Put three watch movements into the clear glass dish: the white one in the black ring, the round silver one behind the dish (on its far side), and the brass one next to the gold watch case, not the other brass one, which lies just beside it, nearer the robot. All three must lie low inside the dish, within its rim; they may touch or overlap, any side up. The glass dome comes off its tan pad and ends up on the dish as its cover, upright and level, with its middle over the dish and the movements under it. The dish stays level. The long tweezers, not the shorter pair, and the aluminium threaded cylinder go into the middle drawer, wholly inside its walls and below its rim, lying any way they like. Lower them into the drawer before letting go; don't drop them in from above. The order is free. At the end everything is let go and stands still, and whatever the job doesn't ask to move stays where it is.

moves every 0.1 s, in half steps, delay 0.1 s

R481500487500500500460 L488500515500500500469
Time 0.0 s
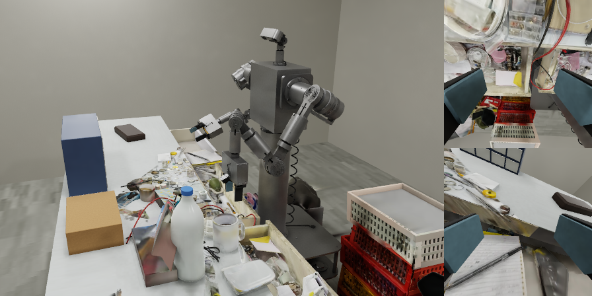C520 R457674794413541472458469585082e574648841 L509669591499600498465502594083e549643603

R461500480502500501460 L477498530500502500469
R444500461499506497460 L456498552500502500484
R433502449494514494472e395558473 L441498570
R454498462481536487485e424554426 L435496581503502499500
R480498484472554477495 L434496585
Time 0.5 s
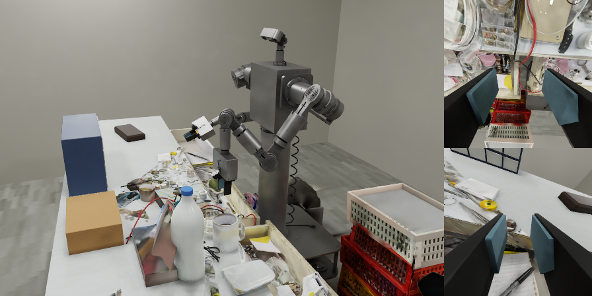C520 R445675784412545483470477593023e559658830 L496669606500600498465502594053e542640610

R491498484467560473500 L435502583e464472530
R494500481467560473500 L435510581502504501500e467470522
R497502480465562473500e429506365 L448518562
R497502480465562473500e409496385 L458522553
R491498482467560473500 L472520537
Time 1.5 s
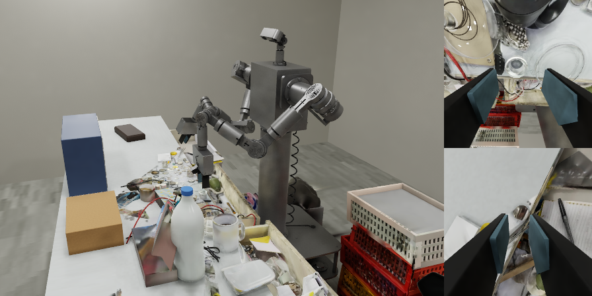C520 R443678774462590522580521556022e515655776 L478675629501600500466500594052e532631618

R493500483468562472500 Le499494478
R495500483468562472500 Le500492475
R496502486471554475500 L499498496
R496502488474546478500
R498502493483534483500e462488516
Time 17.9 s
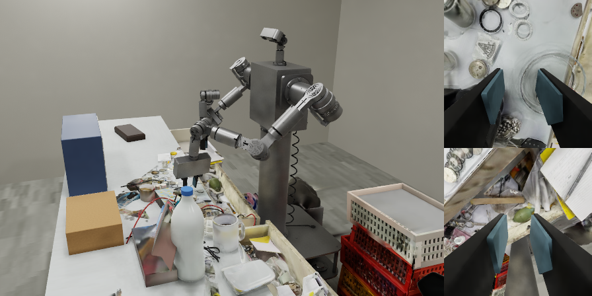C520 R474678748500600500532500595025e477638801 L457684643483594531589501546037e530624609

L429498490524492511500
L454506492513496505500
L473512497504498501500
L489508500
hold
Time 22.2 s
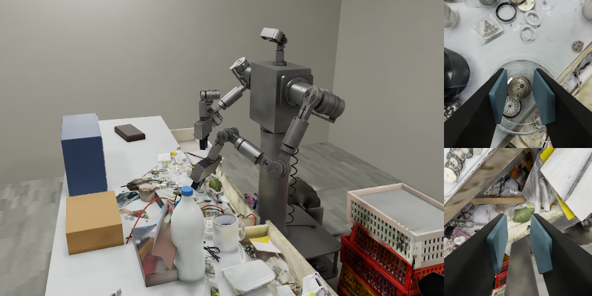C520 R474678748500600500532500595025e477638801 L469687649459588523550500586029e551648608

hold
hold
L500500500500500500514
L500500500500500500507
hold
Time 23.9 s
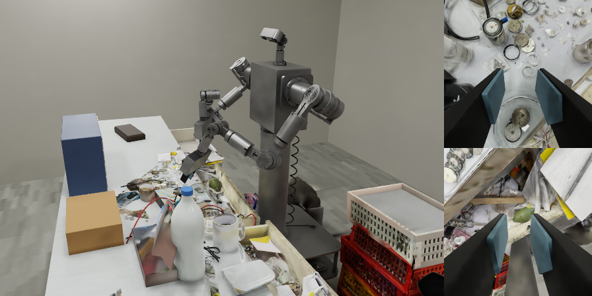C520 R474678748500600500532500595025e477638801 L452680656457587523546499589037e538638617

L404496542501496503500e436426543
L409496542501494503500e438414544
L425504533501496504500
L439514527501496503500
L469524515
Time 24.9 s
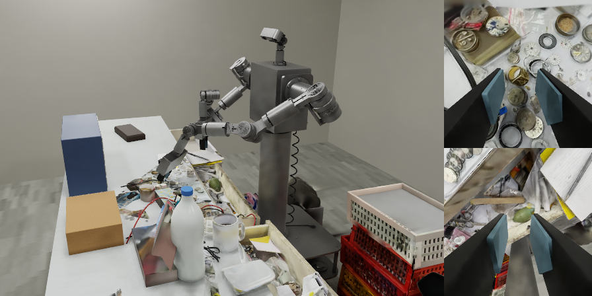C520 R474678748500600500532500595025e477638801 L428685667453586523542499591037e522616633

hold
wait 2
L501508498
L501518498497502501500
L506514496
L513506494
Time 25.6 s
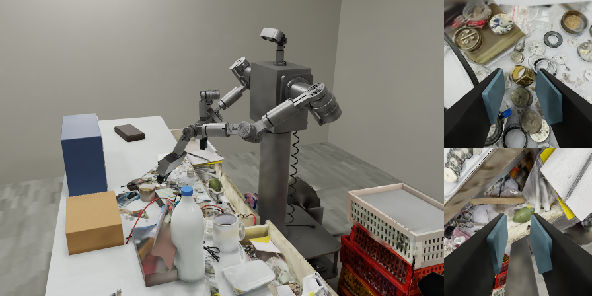C520 R474678748500600500532500595025e477638801 L428687667453585522543501590037e523617633

L512500496
L513502494
L505504498
L498506499
L496508501
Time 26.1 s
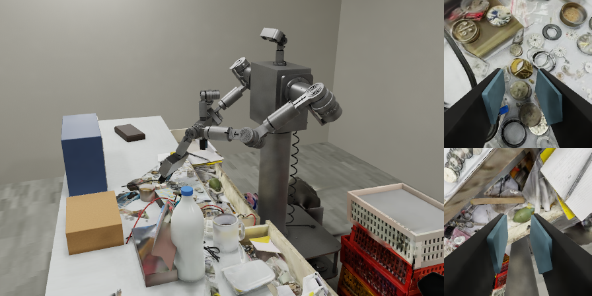C520 R474678748500600500532500595025e477638801 L430688665453585522543501590037e524620630

L494508504
L497504503
hold
hold
hold
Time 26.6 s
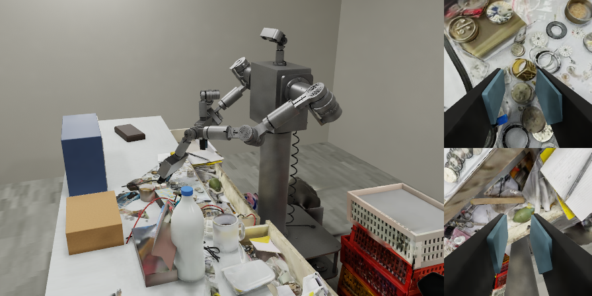C520 R474678748500600500532500595025e477638801 L429688665453586521543501590037e524619631

hold
L504500499
L508500496
L504500499503500499495
L501502498501500498495
L500500500500500500491
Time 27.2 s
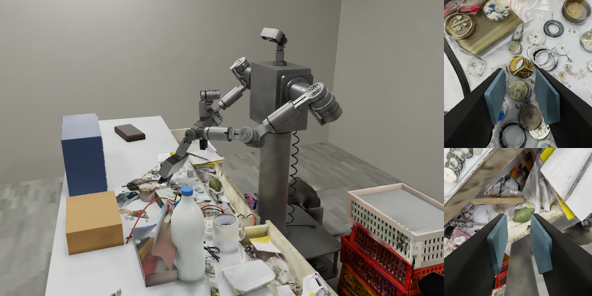C520 R474678748500600500532500595025e477638801 L430689666453586522543500590033e524620630

L500500500499500502491
L500502500500500500491
L500502500500500500495
L498498499500500500495
L496484501500498500495
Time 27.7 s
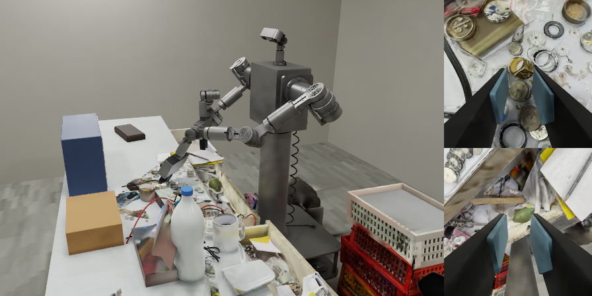C520 R474678748500600500532500595025e477638801 L430688666453585523543500590028e524621630

L490468505499498502505
L504464499500494500500
L523462489500490500500
L552478478499490502500
L578500464500488500500
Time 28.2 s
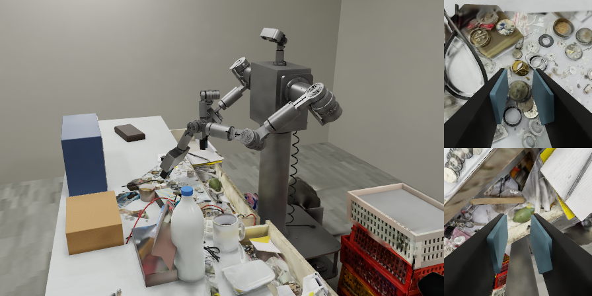C520 R474678748500600500532500595025e477638801 L435680664451585519536500593028e528626624

L595508459501486498500
L605504456501486498500
L605506456502486501500
L602510458500486500500
L587518465500488500500e576564501
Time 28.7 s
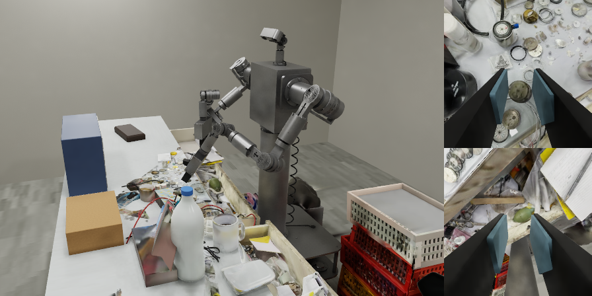C520 R474678748500600500532500595025e477638801 L462681652449585512523500597028e545644611

L569520473500490500500e571560517
L545524488503494499500
L521526495
L510516495
L502504501e505508517
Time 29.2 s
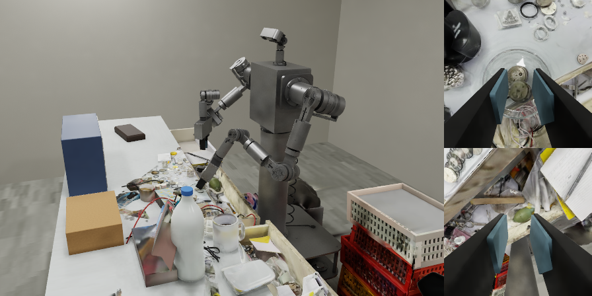C520 R474678748500600500532500595025e477638801 L474687648449586510518500598028e557653611

Le501506515
hold
hold
hold
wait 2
L500500500500500500514
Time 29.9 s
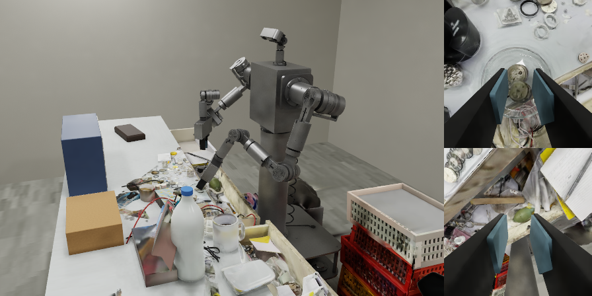C520 R474678748500600500532500595025e477638801 L473686648449585510518500598028e558654612

L500500500500500500510
hold
hold
hold
hold
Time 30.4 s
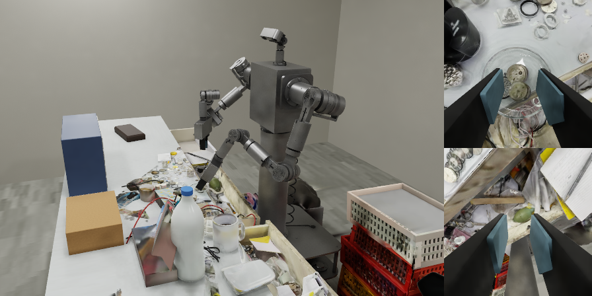C520 R474678748500600500532500595025e477638801 L473686648449585510518500598039e556653611

hold
L500488494499500497500
L498474489499500496500
L494468462496500486500
L494466434495500477500e447456481
L487460412496500471500e439438474
L486462402493498466500
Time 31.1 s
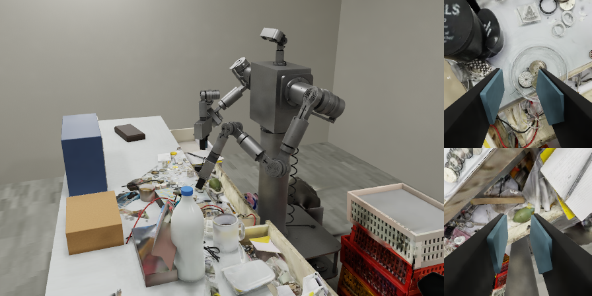C520 R474678748500600500532500595025e477638801 L473679634466594507518499598039e547644607

L486462397492498468500
L487464398494500468500
L488478409495500473500
L489492422493498476500
L493498447496498482500
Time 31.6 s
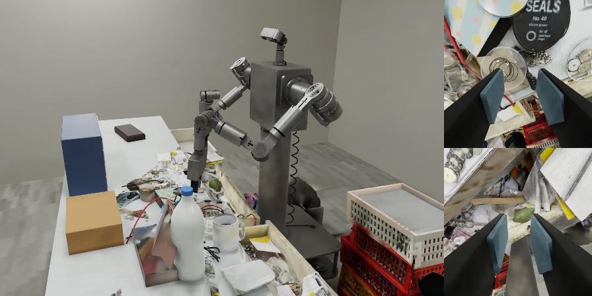C520 R474678748500600500532500595025e477638801 L471674609495600501518500598039e534624600

L495496466498500489500
L497498484
hold
hold
hold
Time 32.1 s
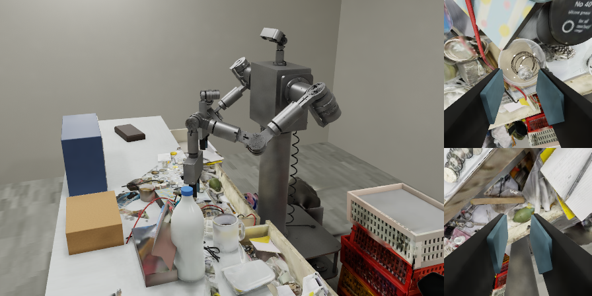C520 R474678748500600500532500595025e477638801 L470673604500600500517500598039e530618600

L500512506
L502526513
L503530510
L501530503
L500516500500500500495
L502504501500500500495
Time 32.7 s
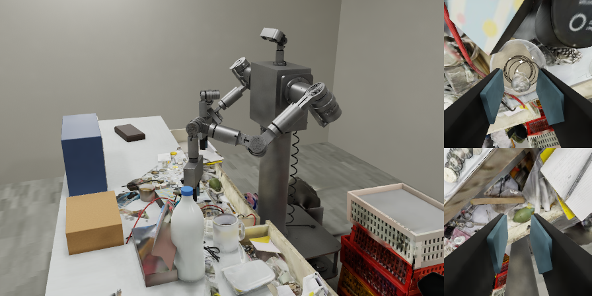C520 R474678748500600500532500595025e477638801 L470679606500600500518500598036e531620601

L500500500500500500491
L500500500500500500491
L500500500500500500491
L501500498500500500491
L500500500500500500491
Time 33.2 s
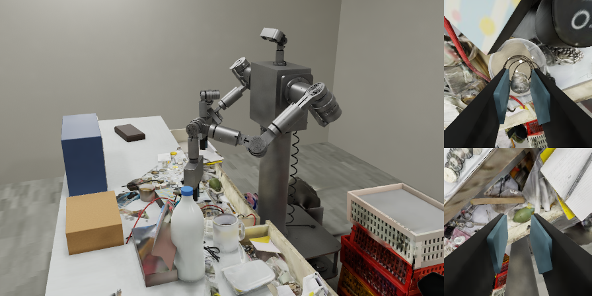C520 R474678748500600500532500595025e477638801 L470679606500600500518500598021e531620601

L500500500500500500491
L500500500500500500491
L500500500500500500493
L500500500500500500494
L500500500500500500495
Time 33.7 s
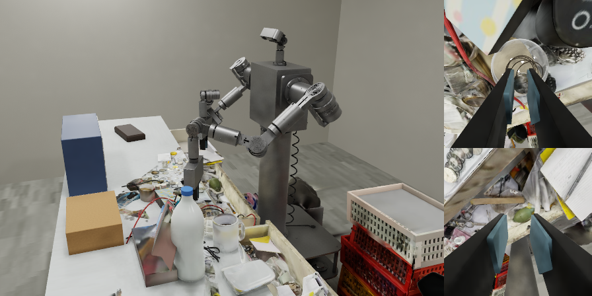C520 R474678748500600500532500595025e477638801 L470679606500600500518500598013e531620601

L500500500500500500495
L500500500500500500505
hold
hold
hold
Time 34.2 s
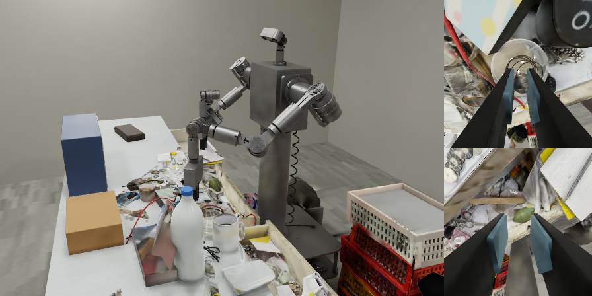C520 R474678748500600500532500595025e477638801 L470679606500600500518500598013e532621601

L505486504
L511472510
L531460532
L552452550
L540464578
L521474601
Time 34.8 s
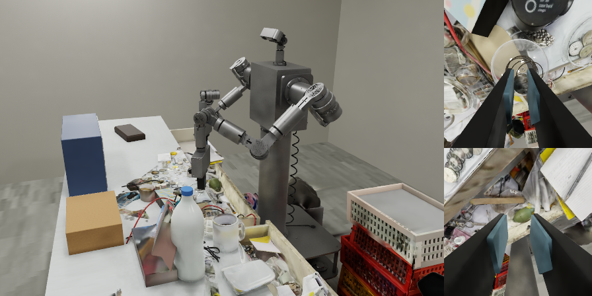C520 R474678748500600500532500595025e477638801 L479669617500600499517501599013e532624605

L497486611
L475498612
L468504595
L464506576
L477524547e487482519
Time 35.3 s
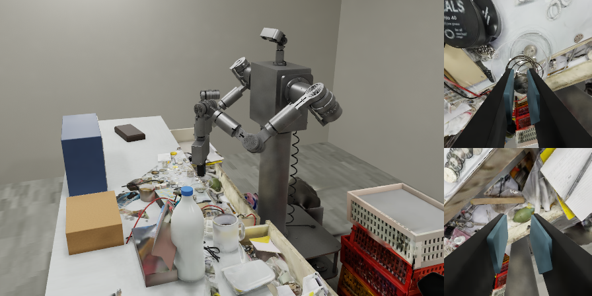C520 R474678748500600500532500595025e477638801 L474669644501600500518500598013e527623619

L492544523e499498496
L499538504
L500524500
L500512500
hold
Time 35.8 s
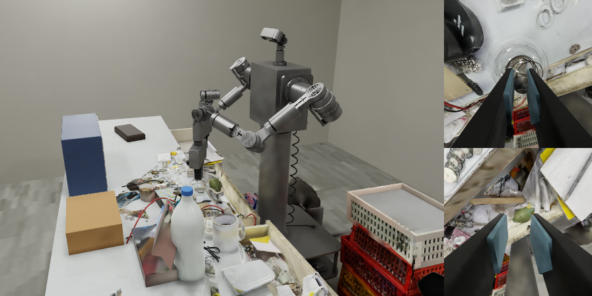C520 R474678748500600500532500595025e477638801 L472676647500600500518500598013e526622621

hold
hold
L500500500500500500527
L500500500500500500527
L500500500500500500514
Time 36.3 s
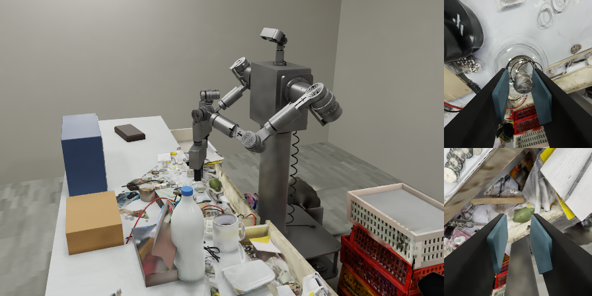C520 R474678748500600500532500595025e477638801 L472676647500600500518500598040e526622621

hold
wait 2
L500480500
L500460500
L514446486
L530438470
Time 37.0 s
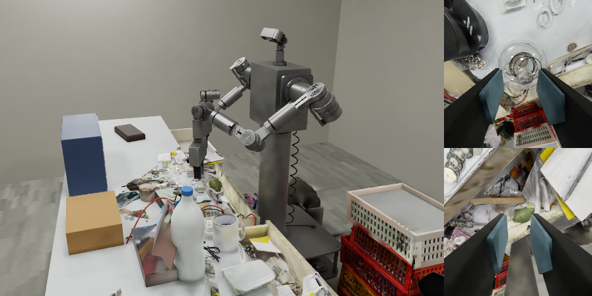C520 R474678748500600500532500595025e477638801 L474669646501600500519500598040e526621618

L548458449e517506434
L566482434e533524420
L564490434
L553492447
L537494462
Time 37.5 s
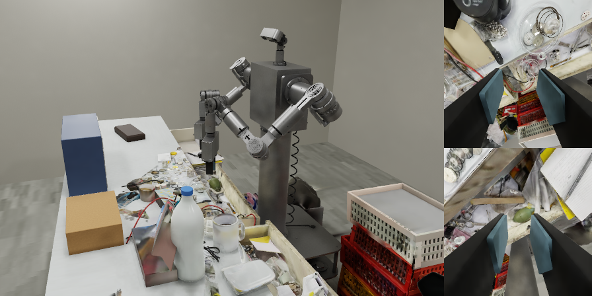C520 R474678748500600500532500595025e477638801 L489662631500600500518500598040e531624605

L526496475
L513498488
L501500496
hold
hold
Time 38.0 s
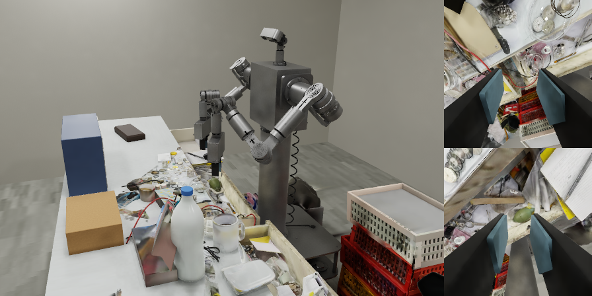C520 R474678748500600500532500595025e477638801 L492661627500600500518500598040e534626601

hold
hold
hold
hold
hold
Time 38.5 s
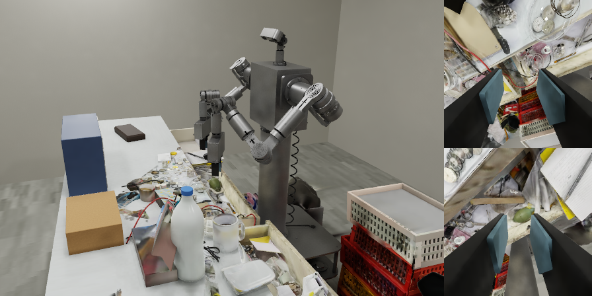C520 R474678748500600500532500595025e477638801 L492661627500600500518500598040e534626601

hold
hold
hold
hold
hold
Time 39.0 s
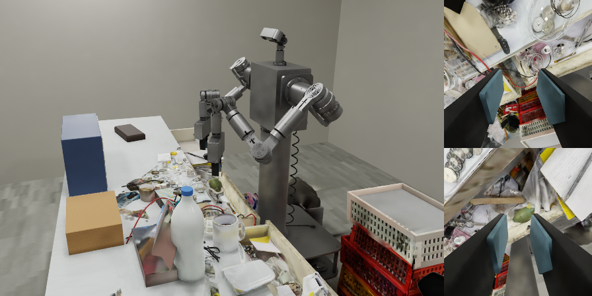C520 R474678748500600500532500595025e477638801 L492661627500600500518500598040e534626601

done
